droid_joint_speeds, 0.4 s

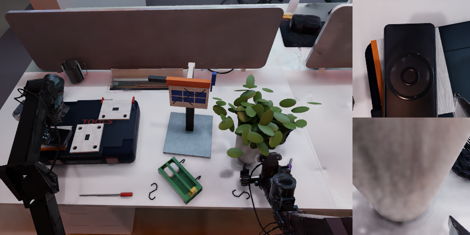R joints 5 91 21 50 -1 -1, 389 -252 55, 91 12 -39, 14 -99 0, 88. L joints 12 129 135 -86 -29 -69, 441 491 163, 3 49 -87, 100 -9 -2, 87. Camera 4 -4 815, 61 6 -79, 5 -100 -3

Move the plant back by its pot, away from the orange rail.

[0.00, 0.41, 0.41, 0.00, 0.01, 0.00, 0.00, 0.05, -0.02, -0.22, 0.23, 0.01, 0.06, 0.01]
